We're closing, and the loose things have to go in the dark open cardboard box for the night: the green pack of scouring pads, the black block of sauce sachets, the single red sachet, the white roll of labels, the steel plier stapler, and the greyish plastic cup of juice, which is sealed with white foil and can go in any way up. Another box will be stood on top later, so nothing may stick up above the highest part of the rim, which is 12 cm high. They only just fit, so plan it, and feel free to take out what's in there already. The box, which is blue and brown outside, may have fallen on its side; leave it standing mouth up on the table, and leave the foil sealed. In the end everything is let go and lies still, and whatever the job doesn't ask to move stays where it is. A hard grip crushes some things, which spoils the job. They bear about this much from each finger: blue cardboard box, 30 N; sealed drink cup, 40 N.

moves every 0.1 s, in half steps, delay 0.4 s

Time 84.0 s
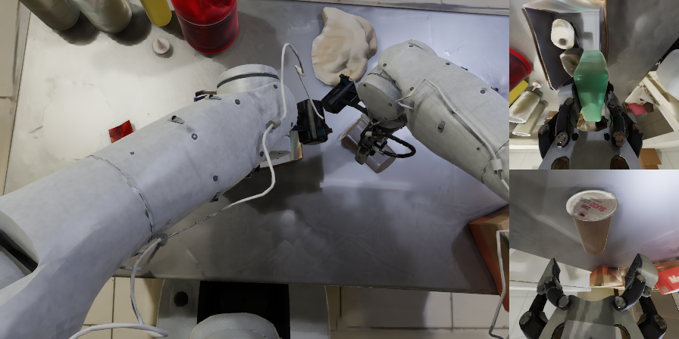C585 R571695279522596480569499572121e584586238 L500673273500600499513499401031e458560231

L496538503
L494542501496500499490e486540523
L496530501e481532519
L498522498
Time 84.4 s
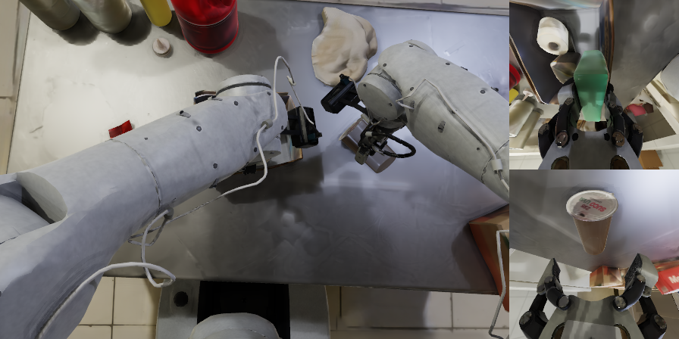C585 R571695279522596481569499572121e584586238 L500683273501600496513496401031e457568236

L500520498498500500490
L498518500
L498514500
L500512500e488518510
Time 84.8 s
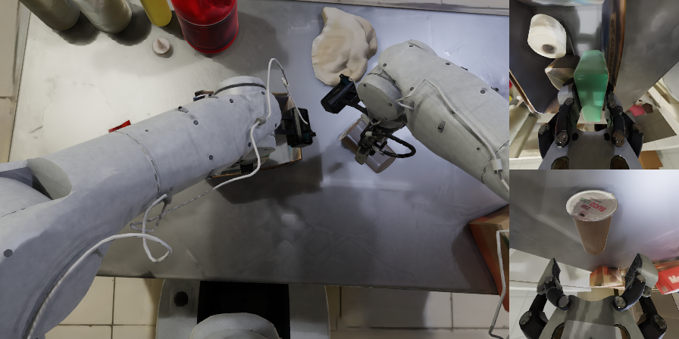C585 R571695279522596481569499572121e584586238 L498689273501600494513494401031e455573239

L500512500498500498490e486520511
L500514500
L500514500
L498510500
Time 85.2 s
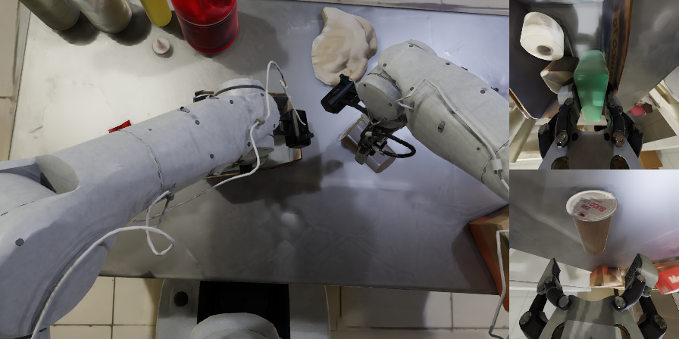C585 R571695279522596481569499572121e584586238 L498692273501600494513494401031e455576240

L500504500
hold
hold
hold
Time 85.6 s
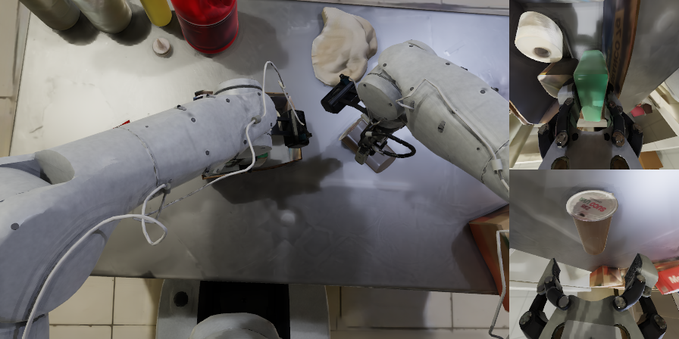C585 R571695279522596481569499572121e584586238 L498695273502600493513492401031e454578241

R500524498500498500476 L500500500500500500516
R497548496500496500476 L500500500500500500516
R501566492498496498484 L500500500500500500513
R501570494
R501558496 L500472502
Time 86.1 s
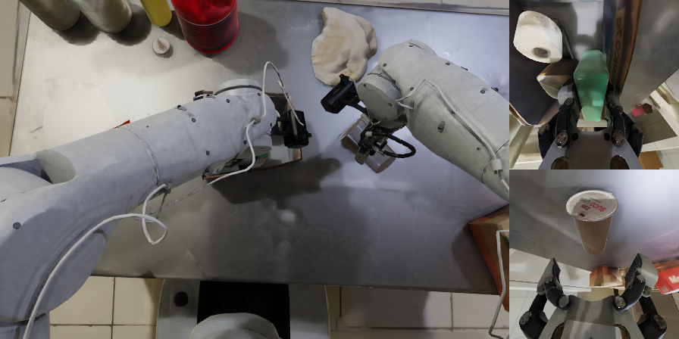C585 R571696280521596481569499572113e583587238 L498695273502600493513492401032e454579241

R501546496 L500444502
R502532498 L495426507500496500500
R501526496 L487424506500490500500e469456487
R502520498 L487438508502490500500e472464489
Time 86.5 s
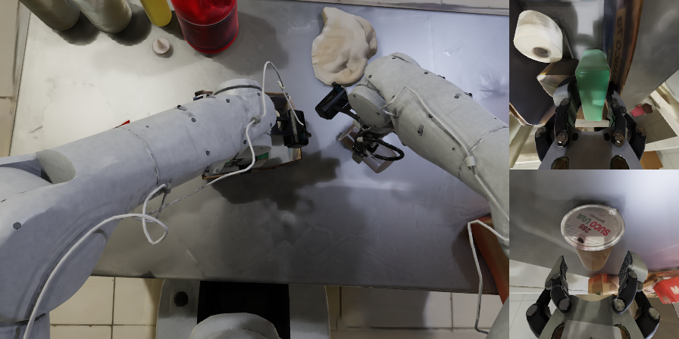C585 R571708279522596481568499574097e581593240 L498694273501600492513492401045e453577241

R502512498 L475452506502478500500
R502506498e486494502 L458462503502466500500
Re484492503 L446470507504462499500
L444478507502462502500
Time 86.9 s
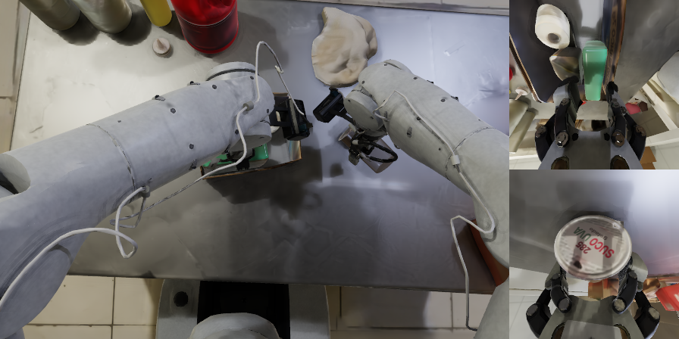C585 R571713279522596481568499574097e580597241 L495680275501600493518493402045e448569238

L446486505502462502500
L446492505502462502500
L446496505502460500500
L446496505504460499500
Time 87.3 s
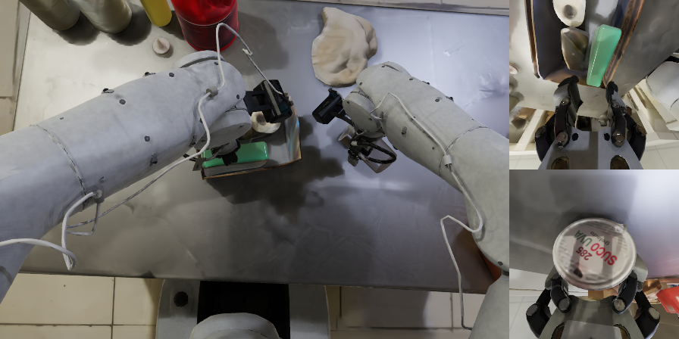C585 R571714279522596481568499574097e578597242 L486674276503600495543494410045e441563236

L446500505504462499500
Re488492502 L446504505502462500500
Re486492502 L446508505502460502500
L446510505502460502500
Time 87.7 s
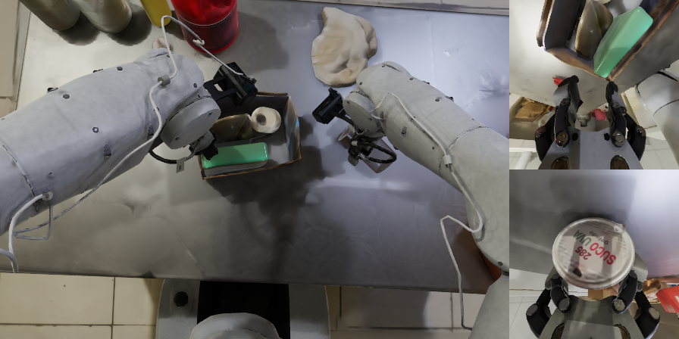C585 R571713279522596481568499574097e578597242 L476673277503600498567496426045e434561234

L448514503502462500500
L446518505502462500500
L446524503502460500500
L446528503502460500500
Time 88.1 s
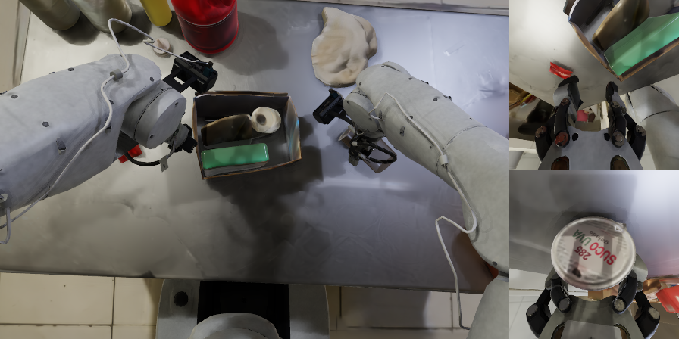C585 R571714279523595481568499574097e576596242 L466674277503600501585498447045e427560232

L445532501500462500500
L448534503500462500500e478516504
Re488494502 L448540503502460502500e479520506
Re486492502 L444544505502460502500
